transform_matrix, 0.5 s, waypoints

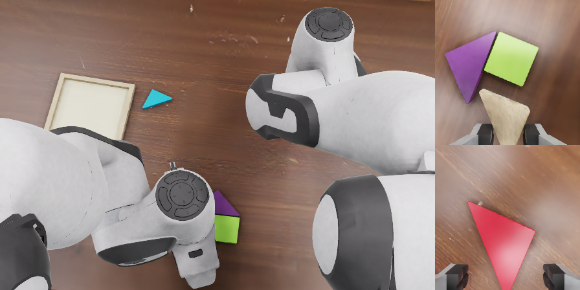R 597 -142 53, -1 0 -100, 67 -74 0, 66. L 323 39 45, 1 1 -100, -93 -38 -1, 25. Camera 149 -34 1020, 34 4 -94, 12 -99 0
right matrix: 0.740 0.673 -0.007 0.597 0.673 -0.740 -0.001 -0.142 -0.006 -0.004 -1.000 0.053; gripper: 0.066
left matrix: 0.379 -0.926 0.006 0.323 -0.925 -0.379 0.015 0.039 -0.012 -0.011 -1.000 0.045; gripper: 0.025

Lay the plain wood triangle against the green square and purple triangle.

right matrix: 0.742 0.670 -0.007 0.597 0.670 -0.742 -0.001 -0.142 -0.006 -0.004 -1.000 0.053; gripper: 0.068
left matrix: 0.388 -0.922 0.002 0.328 -0.922 -0.388 0.000 0.032 0.001 -0.002 -1.000 0.028; gripper: 0.022
